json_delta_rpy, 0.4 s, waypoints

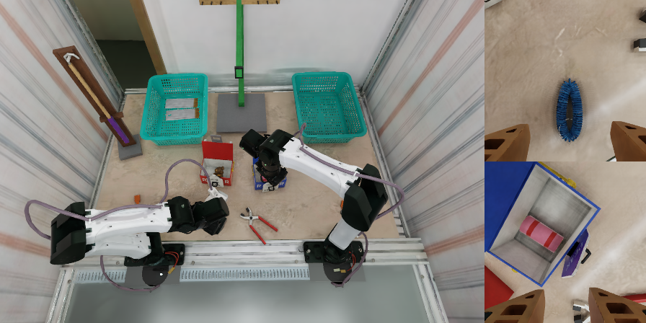R 230 -96 137, 17 -8 -98, -75 -65 -8, 28. L 112 107 62, 35 -20 -92, -53 -85 -1, 54. Camera -172 -3 950, 49 0 -87, -1 -100 -1

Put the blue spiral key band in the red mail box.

{"right": {"position": {"x": -3.4, "y": -2.8, "z": -11.7}, "rotation": {"roll": 0.1, "pitch": 6.5, "yaw": -19.2}, "grip": 0.30}, "left": {"position": {"x": 0.4, "y": -1.5, "z": 2.1}, "rotation": {"roll": -0.3, "pitch": -0.2, "yaw": 0.0}, "grip": 0.59}}
